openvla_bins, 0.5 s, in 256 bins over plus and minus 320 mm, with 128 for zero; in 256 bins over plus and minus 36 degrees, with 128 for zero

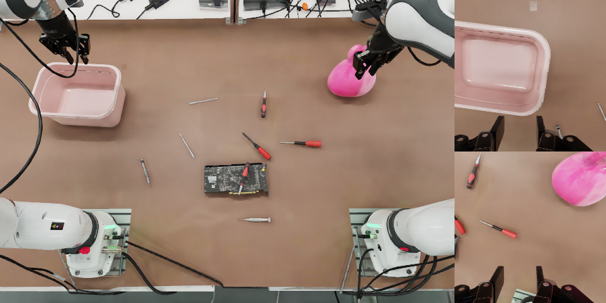R 408 -229 791, 3 44 90, 95 -30 12, 39. L -472 -289 855, -4 44 90, 100 -1 5, 38. Camera 1051, -1 -32 -95

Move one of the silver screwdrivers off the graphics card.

95 176 142 133 102 57 119 151 181 148 106 125 97 117
